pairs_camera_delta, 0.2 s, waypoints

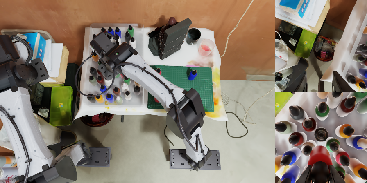R -108 -92 817, -25 3 97, 74 -64 21, 21. L -338 -64 673, -19 -15 97, 92 -38 12, 31. Camera 897, 0 -31 -95

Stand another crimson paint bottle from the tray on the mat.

R: position x=+10 y=+5 z=-19 rotation rx=-2.2 ry=+2.2 rz=-0.7 grip=-21 | L: position x=+0 y=+0 z=+0 rotation rx=-0.1 ry=+0.0 rz=+0.0 grip=-1
